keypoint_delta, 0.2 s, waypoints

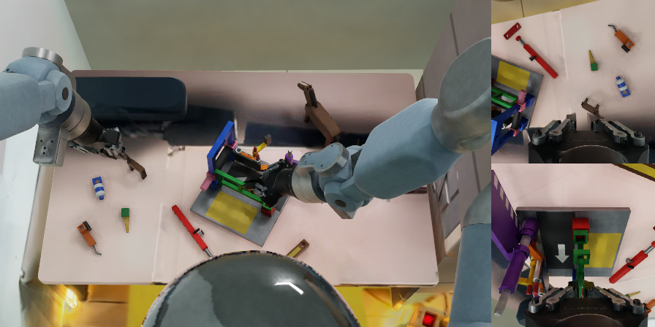R 1 1126 495, -57 77 30, -47 0 -88, 8. L -237 1050 519, 23 96 12, -96 21 16, 18. Camera 1215, 0 90 43, 100 0 0

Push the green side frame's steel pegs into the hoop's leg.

R500500500505500512493500489 L500500500496501501505499499
